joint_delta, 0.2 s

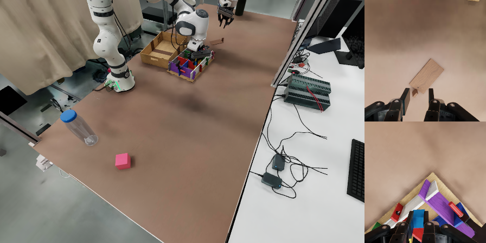R joints 24 9 8 -129 15 135 67, 427 -215 150, -14 15 -98, -72 -69 0, 19. L joints -26 5 -1 -128 0 119 65, 422 325 181, -21 10 -97, -98 0 21, 33. Camera 852 -1152 858, -30 50 -81, 88 48 -2

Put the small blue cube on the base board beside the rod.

R561558526580468498625481 L528442524394509600695501
